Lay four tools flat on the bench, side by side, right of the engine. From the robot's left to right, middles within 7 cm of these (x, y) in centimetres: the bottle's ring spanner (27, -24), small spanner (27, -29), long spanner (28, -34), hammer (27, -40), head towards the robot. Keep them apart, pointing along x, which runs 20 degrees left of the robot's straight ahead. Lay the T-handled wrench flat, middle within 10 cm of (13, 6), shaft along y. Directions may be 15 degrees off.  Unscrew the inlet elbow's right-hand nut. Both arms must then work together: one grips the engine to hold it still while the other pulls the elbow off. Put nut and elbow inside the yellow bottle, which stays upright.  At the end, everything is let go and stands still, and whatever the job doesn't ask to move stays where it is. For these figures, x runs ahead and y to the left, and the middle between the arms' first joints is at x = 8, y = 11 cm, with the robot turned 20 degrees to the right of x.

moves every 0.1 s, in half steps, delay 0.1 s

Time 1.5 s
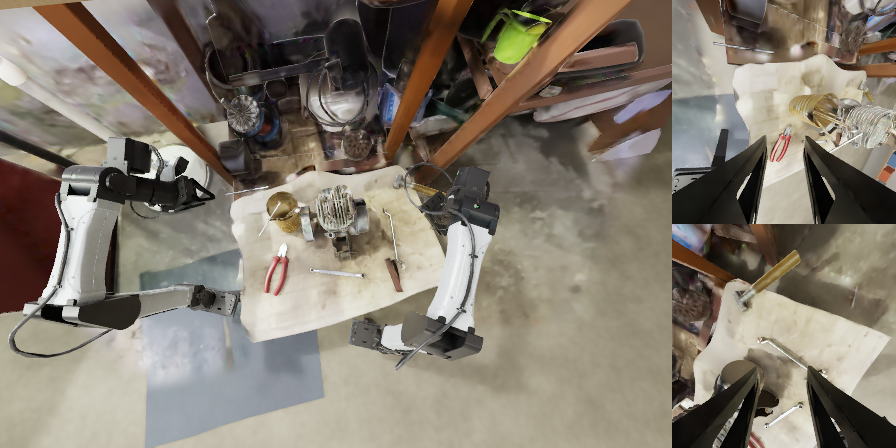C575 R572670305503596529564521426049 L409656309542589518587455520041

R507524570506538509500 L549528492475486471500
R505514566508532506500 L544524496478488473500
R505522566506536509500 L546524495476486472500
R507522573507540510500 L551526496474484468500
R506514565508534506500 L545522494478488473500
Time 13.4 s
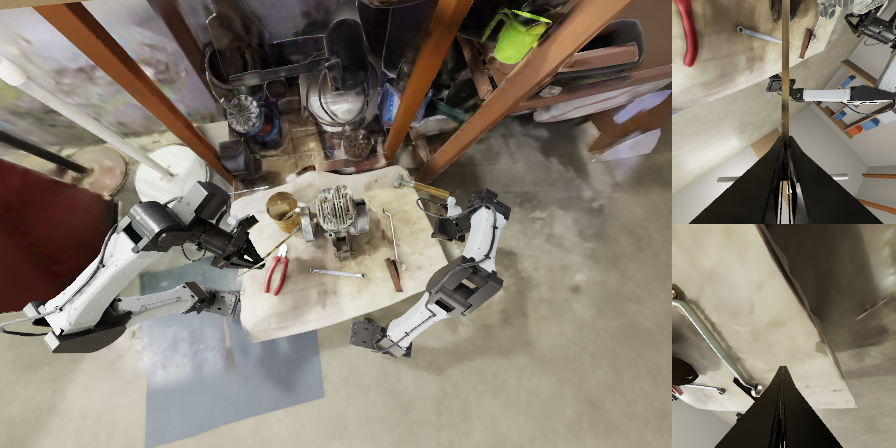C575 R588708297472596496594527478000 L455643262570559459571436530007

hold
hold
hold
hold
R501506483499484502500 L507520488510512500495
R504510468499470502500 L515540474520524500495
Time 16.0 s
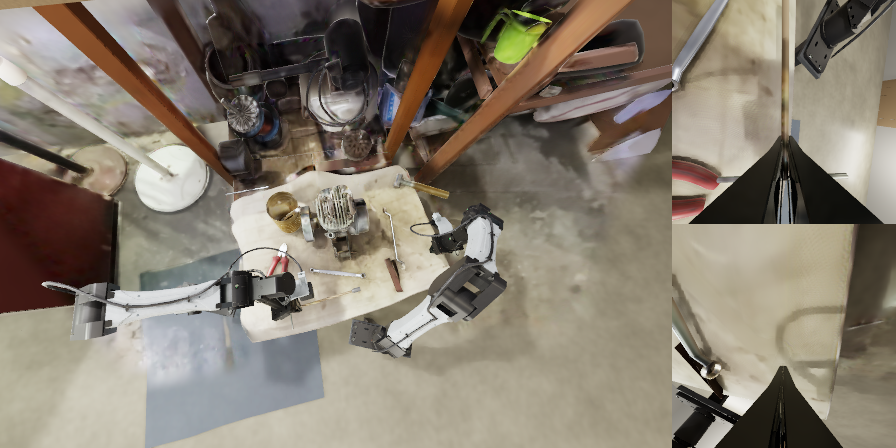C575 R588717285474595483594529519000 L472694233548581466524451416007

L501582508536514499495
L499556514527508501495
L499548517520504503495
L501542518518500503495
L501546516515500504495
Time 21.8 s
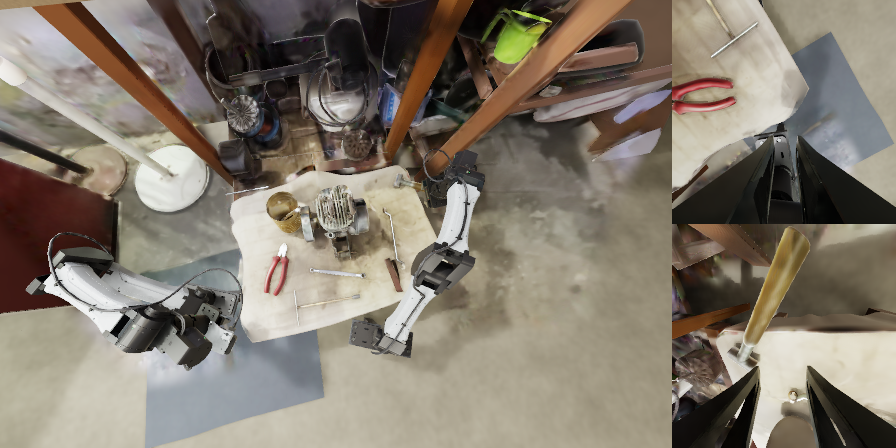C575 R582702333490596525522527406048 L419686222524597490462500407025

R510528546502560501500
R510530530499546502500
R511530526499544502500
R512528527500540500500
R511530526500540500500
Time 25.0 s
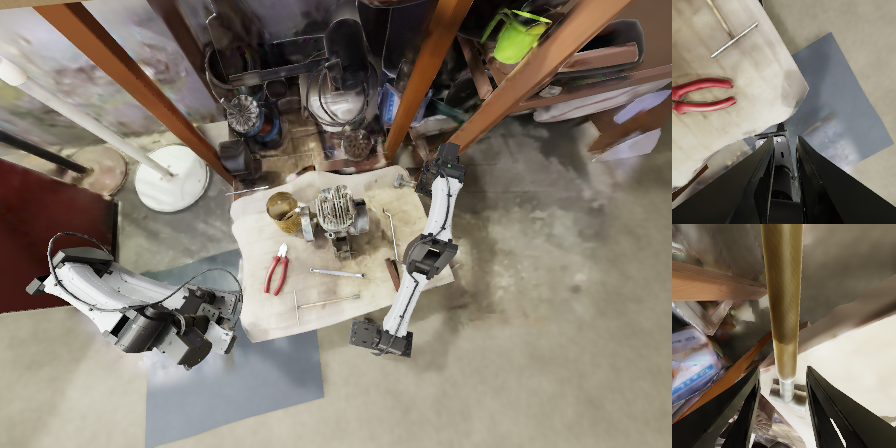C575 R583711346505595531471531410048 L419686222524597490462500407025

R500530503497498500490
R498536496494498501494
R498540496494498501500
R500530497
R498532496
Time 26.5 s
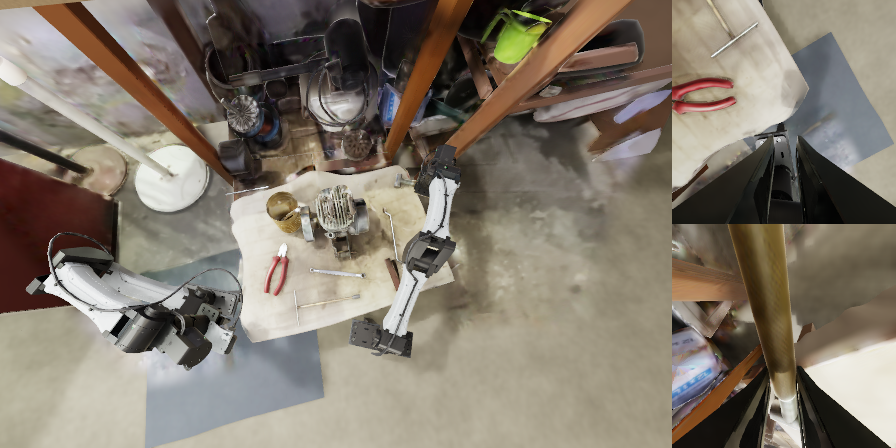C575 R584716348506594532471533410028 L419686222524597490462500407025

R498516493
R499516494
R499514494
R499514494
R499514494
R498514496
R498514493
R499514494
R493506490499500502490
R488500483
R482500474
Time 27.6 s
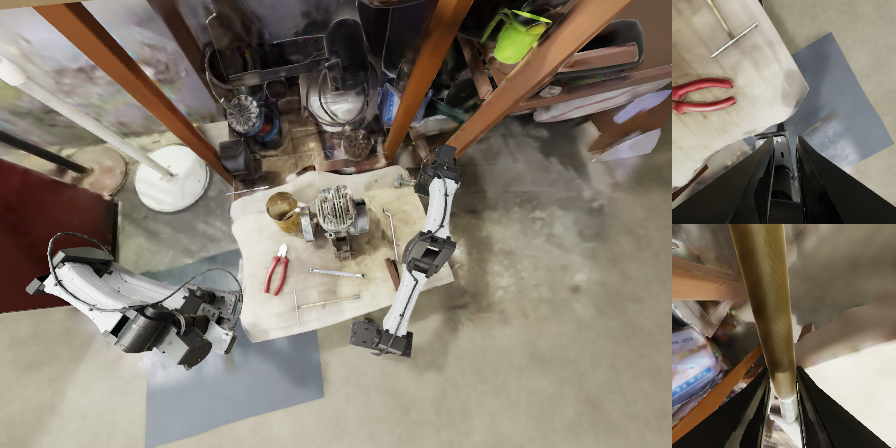C575 R584716348506594533472533410028 L419686222524597490462500407025

R475500466
R471500463
R467500457495500504490
R468500463495500504490
R470500467492502504490
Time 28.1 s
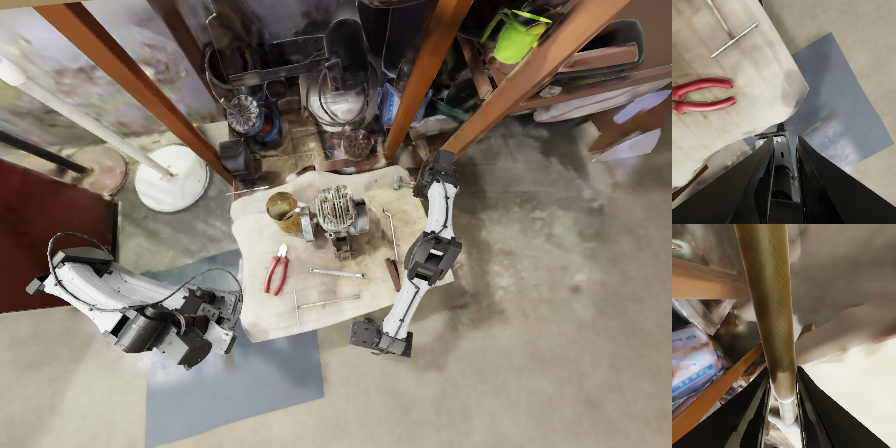C575 R583717345507593536473536411028 L419686222524597490462500407025

R474500475492502504490
R477500480495502504490
R477500480495502504514
R477498480495502504513
R478500483494502505511
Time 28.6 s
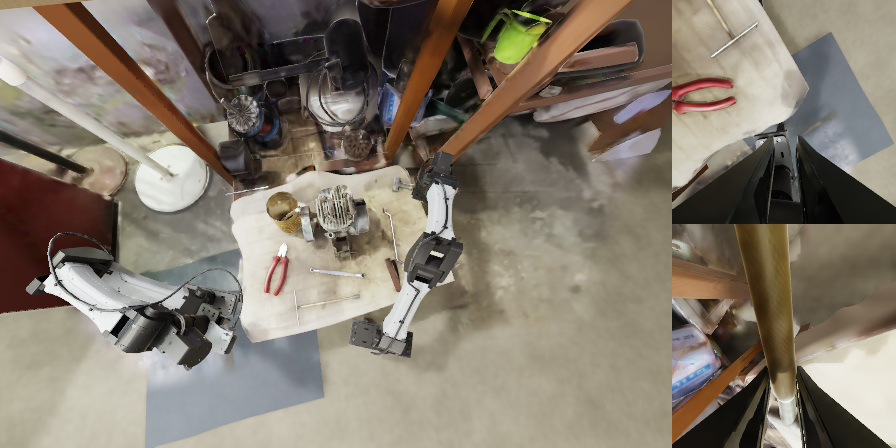C575 R581718343507594534473535410034 L419686222524597490462500407025

R486484495
R486484495
R488484496
R484486498498500503500
R480486500495500504500
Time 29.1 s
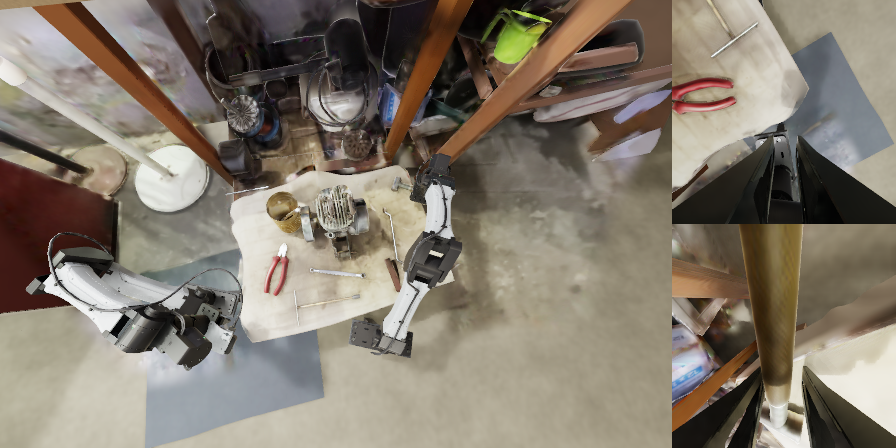C575 R581719342506594532473533409039 L419686222524597490462500407025

R478486506494498505500
R481486518499498504500
R480488523499498504500
R477488523499498504500
R479488524499496504500
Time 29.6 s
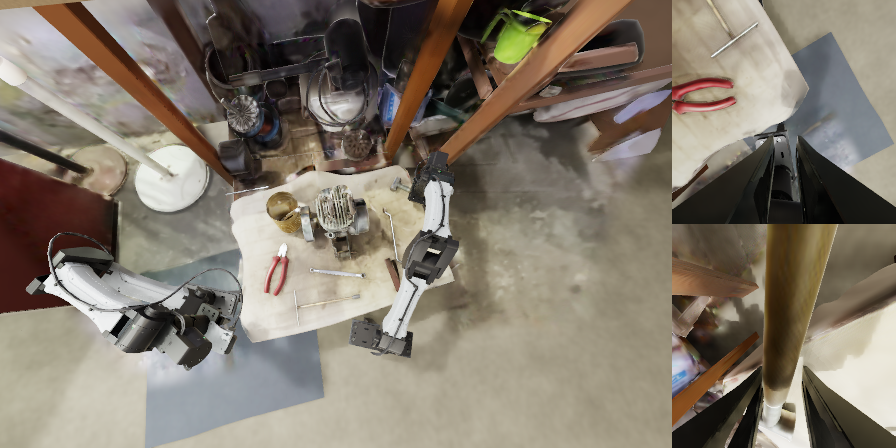C575 R578719340504597523473524407039 L419686222524597490462500407025

R480488523
R482488524505498504500
R481488521505498504500
R484488521506498505500
R487488520508498503500
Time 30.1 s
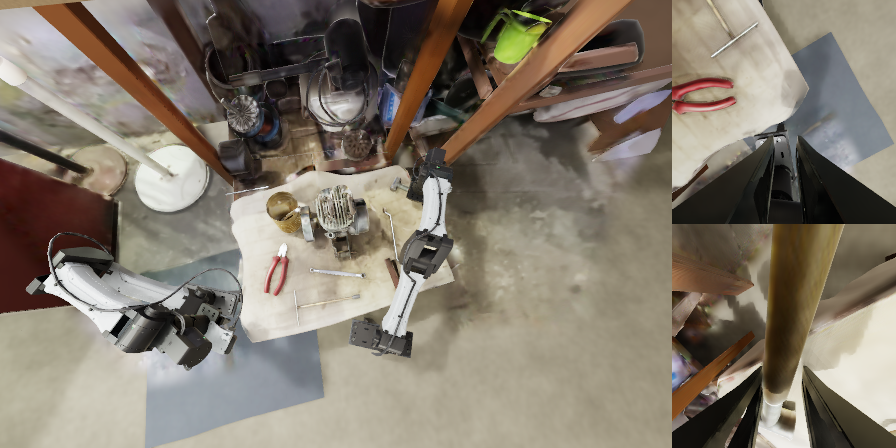C575 R577719340502598519474519405039 L419686222524597490462500407025

R487488520508498503500
R487488518508498503500
R487488518508500503500
R488490516508500503500
R489488514508500503500
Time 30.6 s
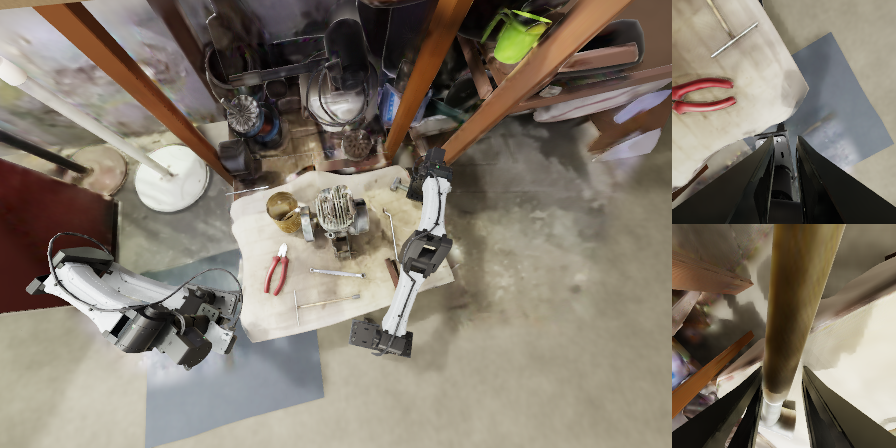C575 R576719340502598519475519405039 L419686222524597490462500407025

R489490514506500502500
R497490508
R505490504
R509490504
R510490503
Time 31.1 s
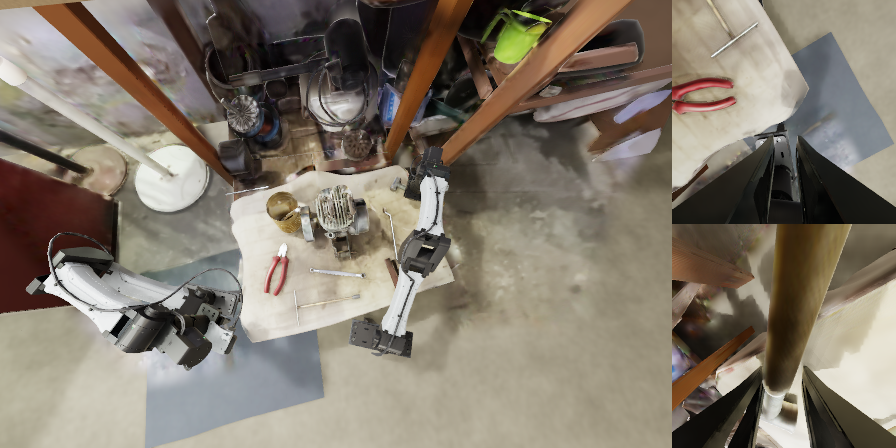C575 R574719342500598521476520405039 L419686222524597490462500407025

R510490503
R509492502
R509492502
R507492500
R507494500
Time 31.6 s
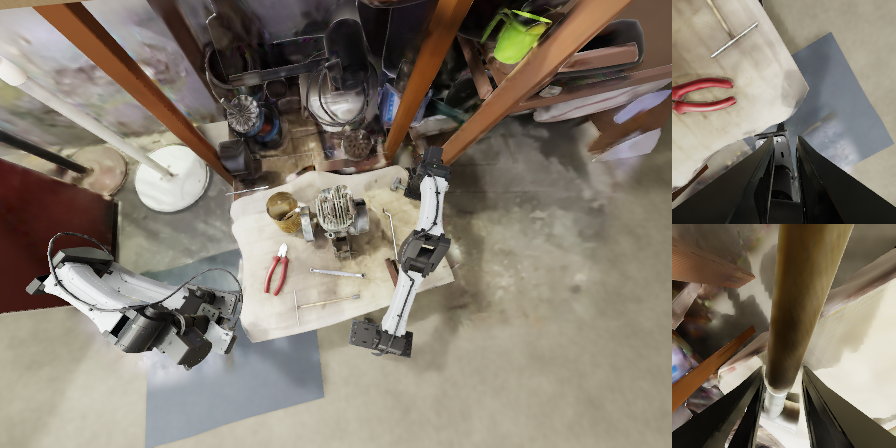C575 R574719342500598521475521405039 L419686222524597490462500407025

R506494499
R504494501
R503496500
R503496500
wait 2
R501498498502504501500
R504500498500506503500
R505502494499510504500
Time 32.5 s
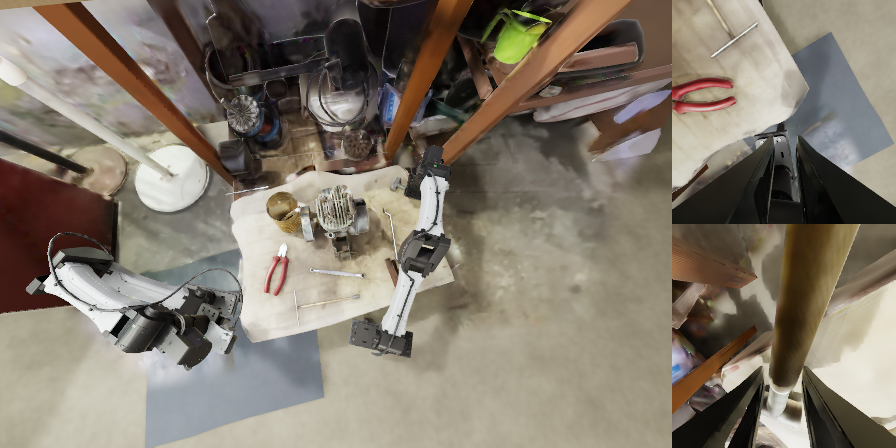C575 R574718343500597523475522406039 L419686222524597490462500407025

R506500492498512506500
R507502490498514506500
R506500492500514507500
R505500494500514507500
R503502492500512507500
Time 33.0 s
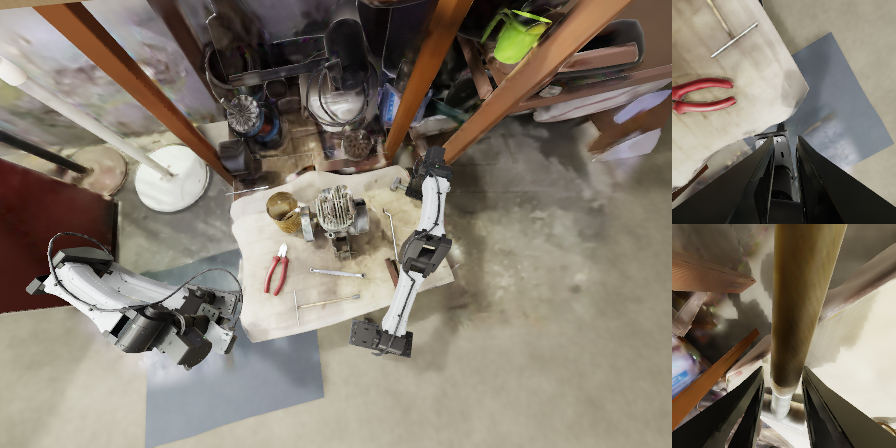C575 R575718343501597523468522408039 L419686222524597490462500407025

R503502492500512507500
R503502492500512507500
R500502493500510507500
R500502493500508507500
R498502493498508506500
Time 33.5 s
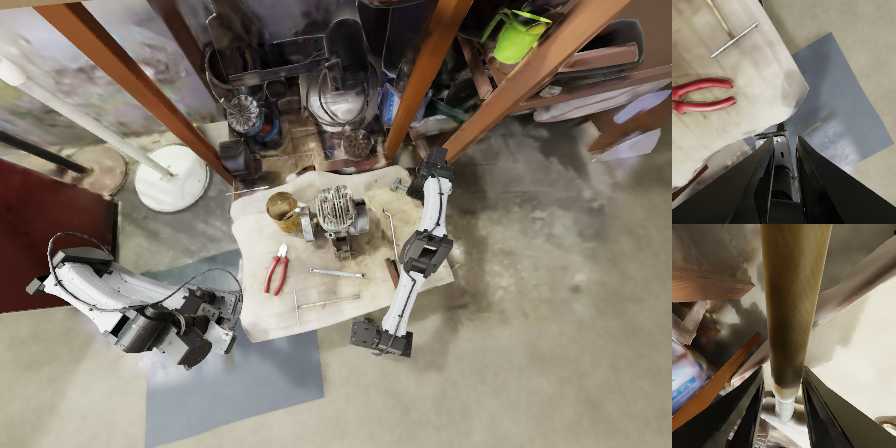C575 R577718342501597523461521410039 L419686222524597490462500407025

R498502493498506506500
R499500494499504504500
R499500494
R498502493
R496502495
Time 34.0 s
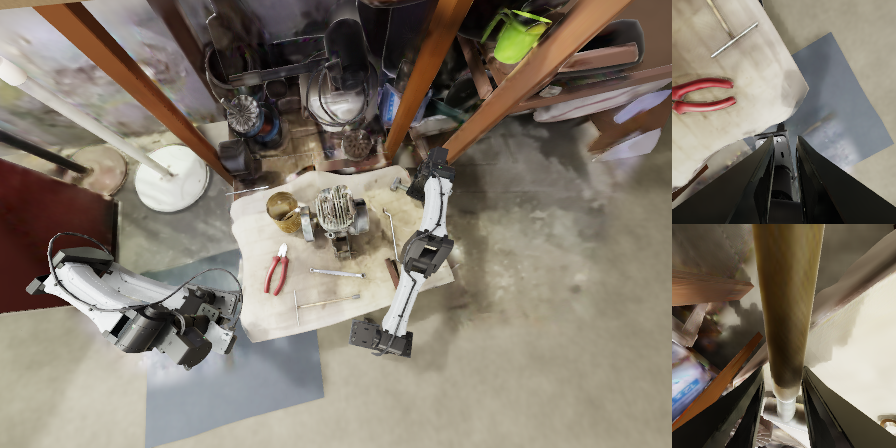C575 R577719342500597523459521411039 L419686222524597490462500407025

R497498498500500503461
R498496499499500502461
R500494500500500500474
R500494503503500500474
R500494503503500500474
R498496499
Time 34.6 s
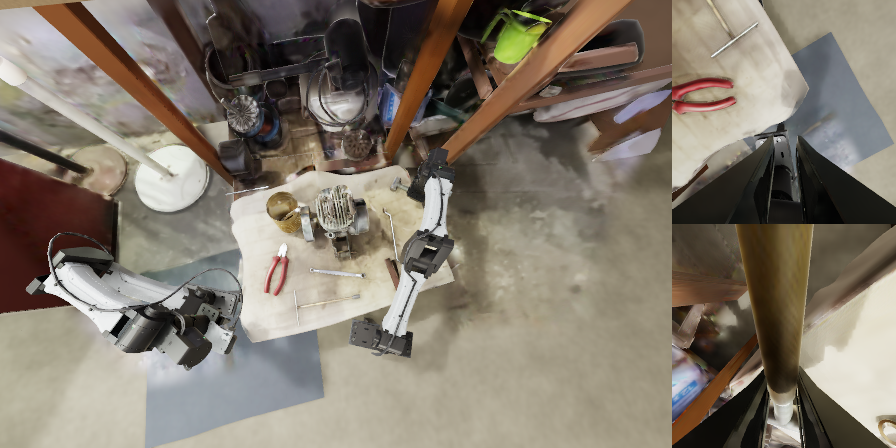C575 R576719341499598522458520411027 L419686222524597490462500407025

R500496500
R500496500
R500496500
R500496500
R500496500
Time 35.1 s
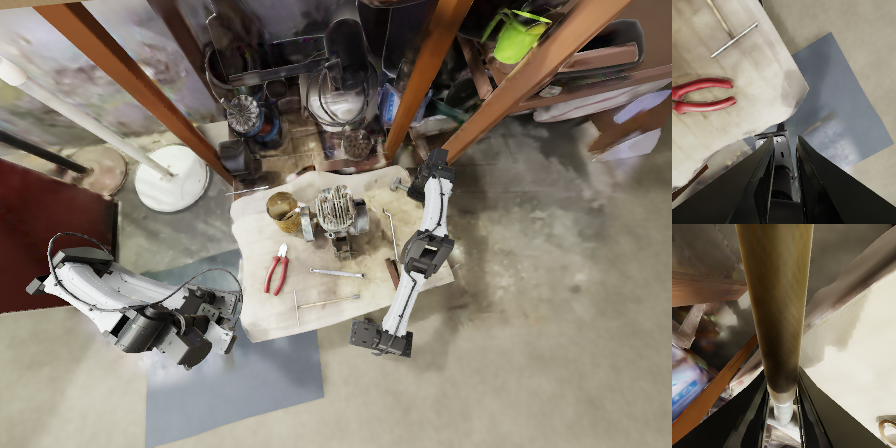C575 R576719341499598522458520411027 L419686222524597490462500407025

R500496500
R500496500
R500496500
R499496502
R500496503
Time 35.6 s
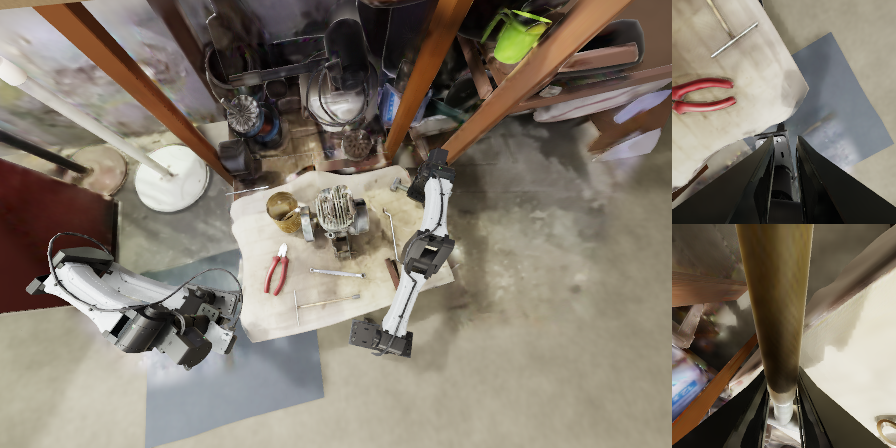C575 R576719341499598522458519411027 L419686222524597490462500407025

R500496503
R500496503
R500496503
R500496503
R500496503
R500496503
R500496503
R500496503
R500496503
R500496503
R500496503
R500496503
R500496503
R500496503
R500476497500498500490
R499456492500494500490
R503450490503482500490
R509448492506468499490
R511448486506456499490
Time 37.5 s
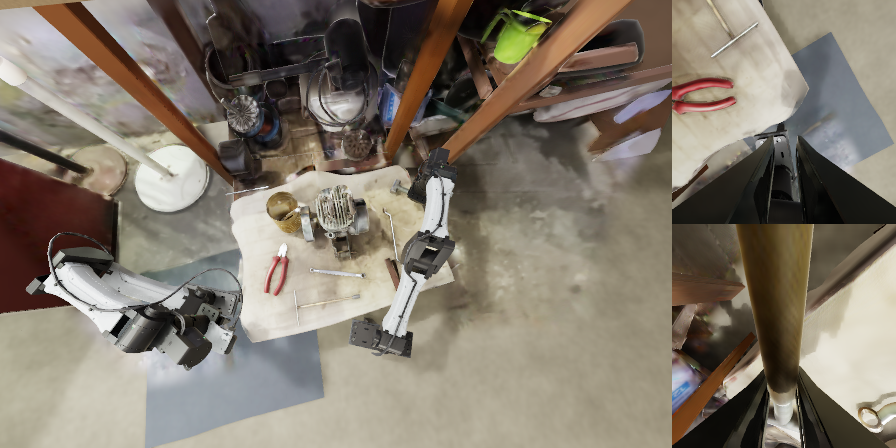C575 R576717337497598517461514409027 L419686222524597490462500407025

R514442488508448499490
R512448487511444498490
R511448486513442500490
R507456480509440502490
R503464470505438504490
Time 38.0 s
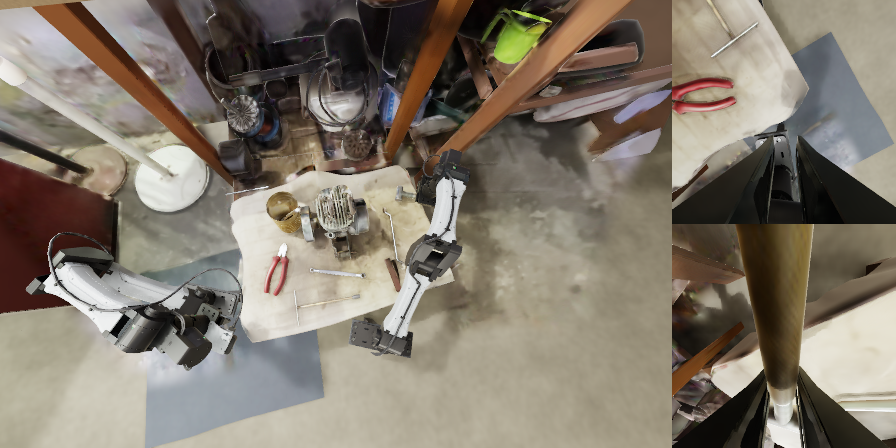C575 R580712333490598515487514402027 L419686222524597490462500407025

R504470468505438504490
R507470475509438504490
R507468470509438504490
R505468466511438506490
R505468466511438506490
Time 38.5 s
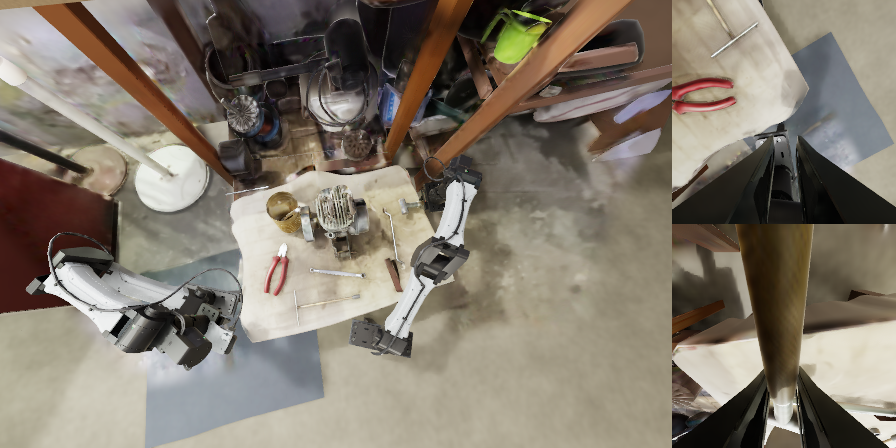C575 R583711326482598508520512403027 L419686222524597490462500407025

R502472458508438506490
R500480454507438508490
R499488452504440508490
R500490450504440508490
R500490450505440506490
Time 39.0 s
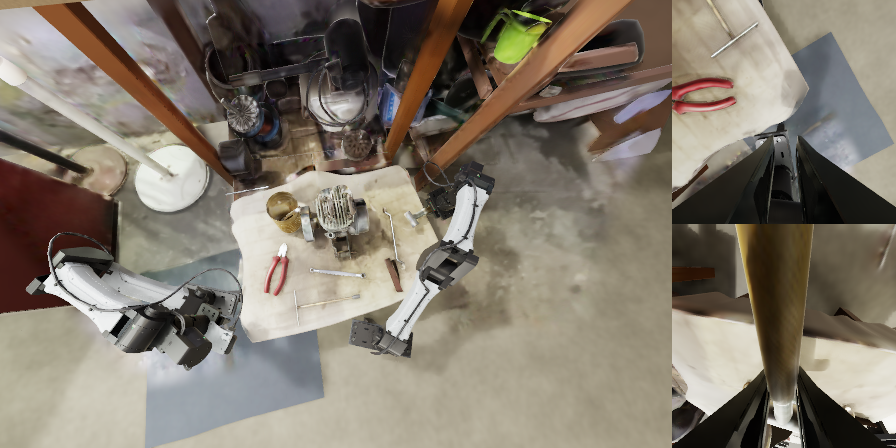C575 R586709318476597503551515415027 L419686222524597490462500407025

R499490449506438505490
R500488447506438505490
R500490450508438503490
R503494450506438502490
R504498448504440501490
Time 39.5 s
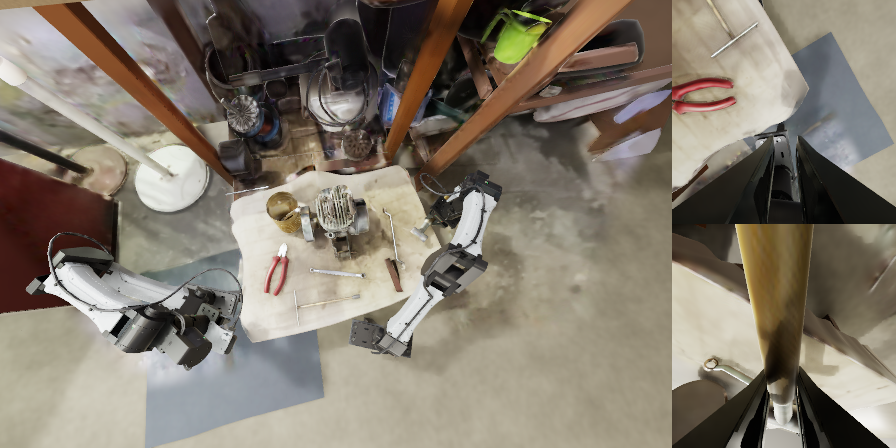C575 R587709309472596496576519438027 L419686222524597490462500407025

R504502448506440499490
R506502446505440496490
R506502446505438496490
R506504446504438495490
R504506445504438495490
